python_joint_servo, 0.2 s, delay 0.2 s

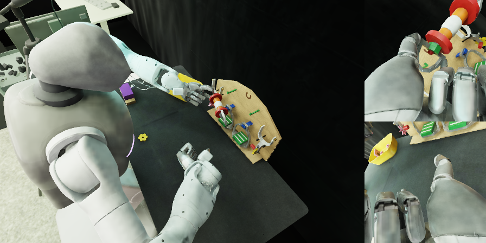R joints 37 -74 35 109 99 -45 -26, 393 -163 149, 80 58 -16, 60 -77 19, 89, tips -63 -46 200, -63 -152 199, -27 -79 96, -7 -82 91, 12 -87 82. L joints 83 -36 -6 86 34 -13 -1, 555 -35 265, 26 -92 30, 35 -20 -92, 64, tips -58 59 197, -59 138 198, -26 79 97, -7 82 92, 11 86 82. Camera 86 -554 926, 32 54 -78, 86 -51 0
right.servo_j([0.637, -1.288, 0.619, 1.897, 1.730, -0.784, -0.462])
right.gripper.move(0.089)
right.move_thumb(-0.063, -0.046, 0.200)
right.move_index(-0.063, -0.152, 0.199)
right.move_middle(-0.027, -0.079, 0.096)
right.move_ring(-0.007, -0.082, 0.091)
right.move_little(0.012, -0.087, 0.082)
left.servo_j([1.452, -0.632, -0.104, 1.508, 0.596, -0.231, -0.022])
left.gripper.move(0.064)
left.move_thumb(-0.058, 0.059, 0.197)
left.move_index(-0.059, 0.138, 0.198)
left.move_middle(-0.026, 0.079, 0.097)
left.move_ring(-0.007, 0.082, 0.092)
left.move_little(0.011, 0.086, 0.082)

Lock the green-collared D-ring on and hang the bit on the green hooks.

right.gripper.move(0.091)
right.move_index(-0.062, -0.152, 0.199)
left.servo_j([1.591, -0.485, -0.152, 1.461, 0.975, -0.627, 0.050])
left.gripper.move(0.021)
left.move_thumb(-0.059, 0.059, 0.197)
